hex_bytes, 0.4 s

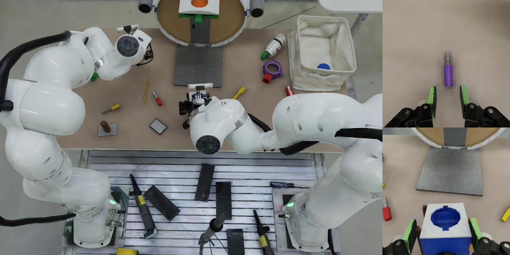R 8 1052 603, -8 59 80, 100 1 8, 76. L -246 1111 825, -11 86 49, 97 -1 23, 38. Camera 1165, -1 91 42, 100 1 0

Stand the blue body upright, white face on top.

79382B7C480CB137E6971800800800800800800930
